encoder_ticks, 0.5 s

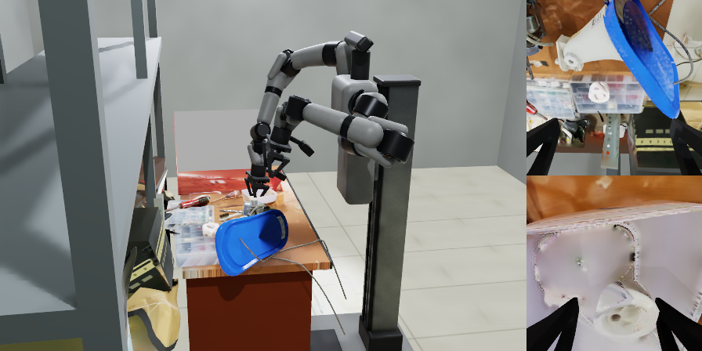R joints -76 44 -113 -97 -65 -20 -25, 317 -172 24, 13 4 -99, -24 97 1, 60. L joints 52 97 98 -142 15 -49 -86, 300 199 268, 30 0 -95, -5 100 -1, 89. Camera 465 1805 836, -8 -94 -34, -100 9 0
1187,2546,765,949,1311,1820,1759,60,2637,3155,3169,431,2215,1489,1067,89

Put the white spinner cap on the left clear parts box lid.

1186,2544,765,950,1309,1819,1757,1,2637,3155,3169,431,2215,1489,1067,89
